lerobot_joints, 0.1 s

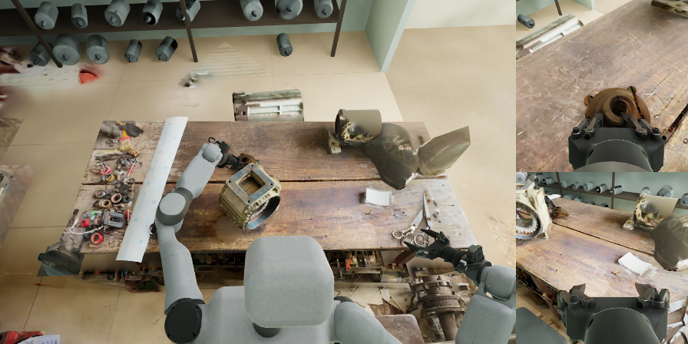R joints 54 -41 -66 95 37 -26 -79, 297 -567 196, 69 40 -60, 50 -86 1, 89. L joints 155 72 -100 -35 -76 30 32, 777 91 39, 43 -44 -79, -71 -70 0, 33. Camera -96 3 1285, 55 1 -84, -3 -100 -3
{"right_j1.pos": 54.2, "right_j2.pos": -41.4, "right_j3.pos": -66.1, "right_j4.pos": 95.3, "right_j5.pos": 36.7, "right_j6.pos": -25.7, "right_j7.pos": -78.7, "right_grip.pos": 100, "left_j1.pos": 155.0, "left_j2.pos": 72.5, "left_j3.pos": -99.9, "left_j4.pos": -35.4, "left_j5.pos": -75.9, "left_j6.pos": 30.3, "left_j7.pos": 32.3, "left_grip.pos": 37}

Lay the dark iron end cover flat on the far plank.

{"right_j1.pos": 54.2, "right_j2.pos": -41.4, "right_j3.pos": -66.1, "right_j4.pos": 95.3, "right_j5.pos": 36.7, "right_j6.pos": -25.7, "right_j7.pos": -78.7, "right_grip.pos": 100, "left_j1.pos": 154.8, "left_j2.pos": 72.3, "left_j3.pos": -99.8, "left_j4.pos": -35.6, "left_j5.pos": -75.7, "left_j6.pos": 30.5, "left_j7.pos": 32.3, "left_grip.pos": 0}
